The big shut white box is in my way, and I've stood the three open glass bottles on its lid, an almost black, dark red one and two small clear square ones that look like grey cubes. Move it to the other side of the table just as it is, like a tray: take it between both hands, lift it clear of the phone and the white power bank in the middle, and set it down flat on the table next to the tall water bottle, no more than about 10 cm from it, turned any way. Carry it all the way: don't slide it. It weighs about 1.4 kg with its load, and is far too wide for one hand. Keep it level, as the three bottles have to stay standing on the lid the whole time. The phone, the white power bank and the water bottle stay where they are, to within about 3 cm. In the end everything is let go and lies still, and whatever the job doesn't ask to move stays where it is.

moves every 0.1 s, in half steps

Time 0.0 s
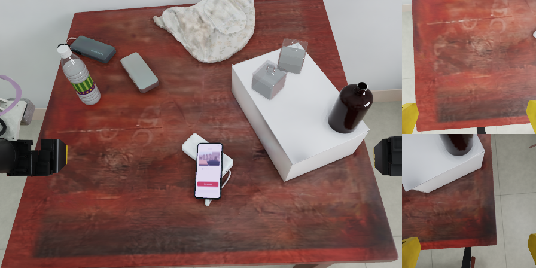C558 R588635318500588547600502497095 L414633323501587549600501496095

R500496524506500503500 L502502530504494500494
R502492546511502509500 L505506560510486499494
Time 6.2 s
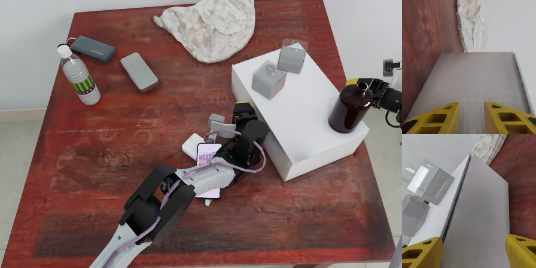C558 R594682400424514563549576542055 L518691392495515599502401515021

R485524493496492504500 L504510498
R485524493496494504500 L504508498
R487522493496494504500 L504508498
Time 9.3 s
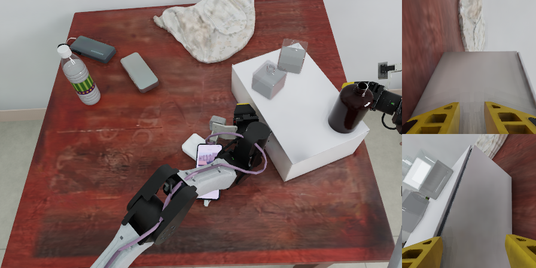C558 R592684399421514560547577544055 L518693392494515599502401515021

R484474499506500498500 L506502503
R490466501508500497500 L508498505
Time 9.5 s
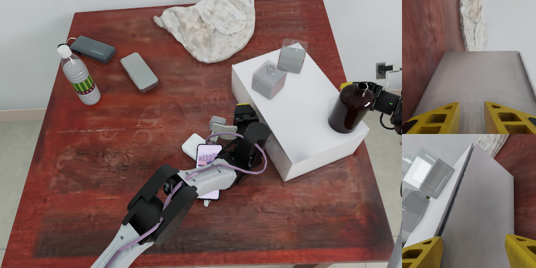C558 R591684399421513560547576545055 L519693393494515599501401515021

R494462500508500497500 L510498505
R494466500508500497500 L512500505
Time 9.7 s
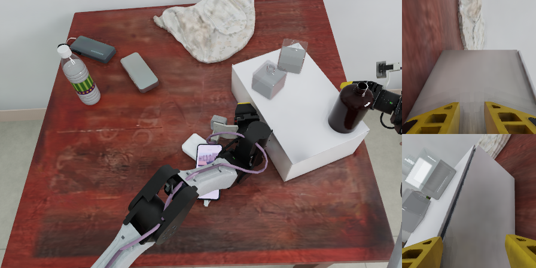C558 R591683399421513560547576545055 L519693393494514599500401514021

R494468500506500498500 L512502503
R494472500506500498500 L512502503
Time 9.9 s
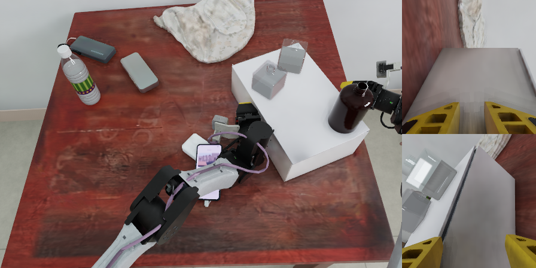C558 R591683399421513560547576546055 L520693393493514599500401514021

R494472500 L510498503
R494472500 L510498503
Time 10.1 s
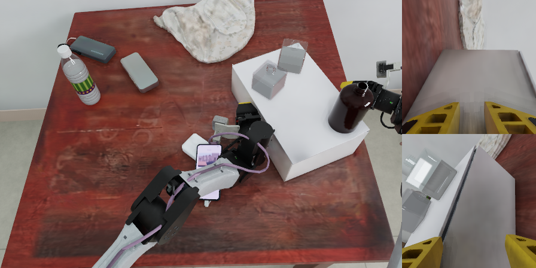C558 R591683399421513560547576546055 L520693394492514599499401514021

R494472500 L510498501498504504500
R494474500 L510498499498506504500
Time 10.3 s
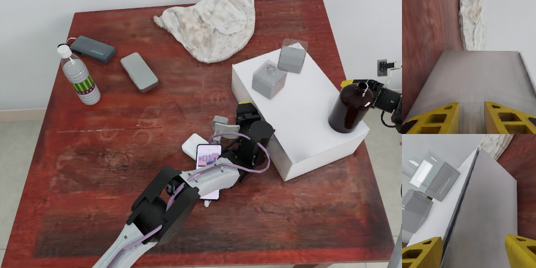C558 R591681399421512560547575547055 L520693394492514599499401514021

R496484498 L510498499498506504500
R498496498 L510498499498506504500
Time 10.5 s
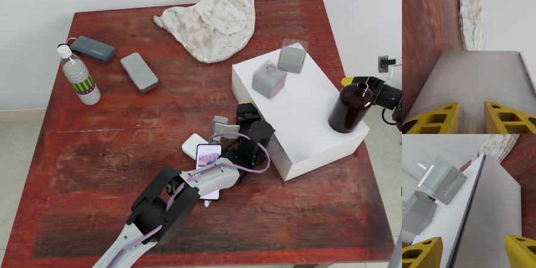C558 R590678400421512560548573549055 L520693394492514599499401514021

R500508498 L510498499498506504500
R500514498 L510498499498506504500
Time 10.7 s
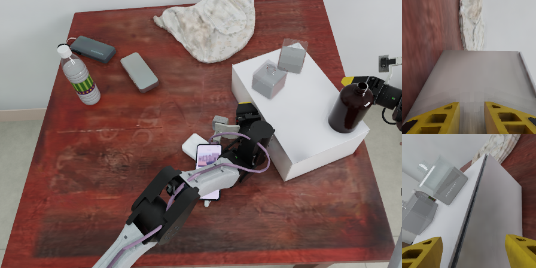C558 R590678399421512560548573549055 L520693394492514599499401514021

R500514500 L510498499498506504500
R500510500 L510498499498506504500
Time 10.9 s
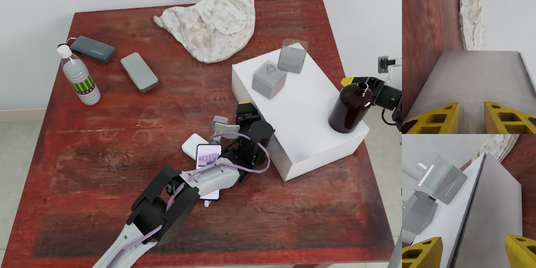C558 R590679399421512560548574548055 L520693394492514599499401514021

R502508500 L510498499498506504500
R502508500 L510498499498506504500
R502506502 L510498499498506504500
R500506502 L510498499498506504500
R502506500 L510498499498506504500
R500506500 L510498499498506504500
R500506500 L510498499498506504500
R500506500 L510498499498506504500
R500504500 L510498499498506504500
R500504500 L510498499498506504500
R500504500 L510498499498506504500
R500504500 L510498499498506504500
R500504500 L510498499498506504500
R500504500 L510498499498506504500
R500504500 L510498499498506504500
R500504500 L510498499498506504500
R500506500 L508468501504504500500
R498506500 L508436503507504493500
R496508500 L506410505511502489500
R492508501 L493412507513498489500
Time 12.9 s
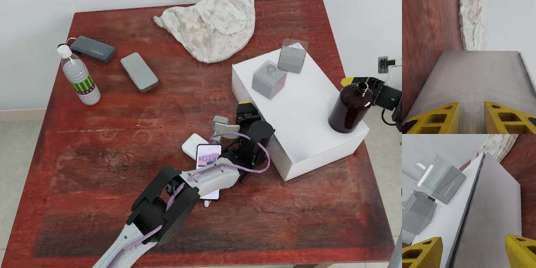C558 R590679399421512560548574548055 L520693394492514599499401514021

R488506501 L479414508513492489500
R482506501500496500500 L467414509513488489500
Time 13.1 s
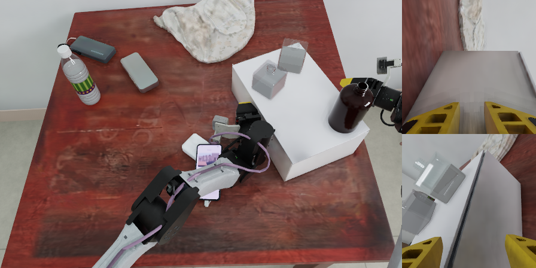C558 R589679399421512560548574548055 L520693394492514599500401514021

R478502502 L453416512513482487500
R478500504500496500500 L455418510513484487500
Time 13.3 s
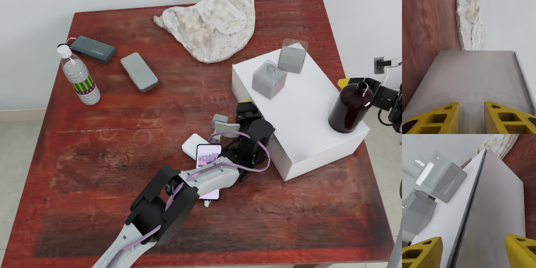C558 R587680399420512559547574548055 L520691394492513599499401513021

R476500502500496500500 L460428507513484487500
R476500502500496500500 L462438507511484489500
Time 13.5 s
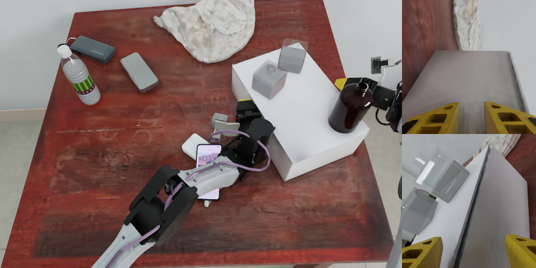C558 R586680400420512558547574549055 L520690394492513599498401513021

R476500502500496500500 L463442509511484489500
R478500502500496500500 L488452501507496493500
